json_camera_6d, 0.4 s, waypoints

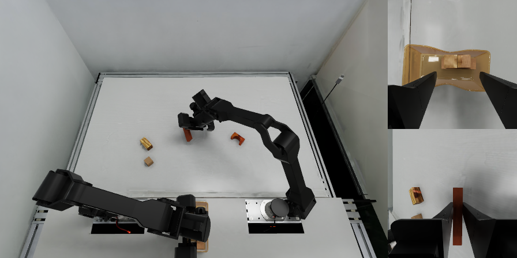R -29 -5 905, -60 33 73, 79 10 60, 11. L -2 340 649, 35 53 77, 2 82 -57, 69. Camera 828, 0 -51 -86
{"right": {"position": [-0.029, -0.005, 0.905], "rotation": [-0.129, -0.937, 0.324, 0.791, 0.100, 0.604], "gripper": 0.011}, "left": {"position": [-0.002, 0.340, 0.649], "rotation": [0.938, -0.214, -0.274, 0.020, 0.820, -0.571], "gripper": 0.069}}

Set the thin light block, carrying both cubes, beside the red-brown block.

{"right": {"position": [-0.032, -0.009, 0.918], "rotation": [-0.134, -0.938, 0.321, 0.783, 0.098, 0.614], "gripper": 0.000}, "left": {"position": [0.004, 0.345, 0.653], "rotation": [0.936, -0.204, -0.286, 0.008, 0.827, -0.563], "gripper": 0.069}}
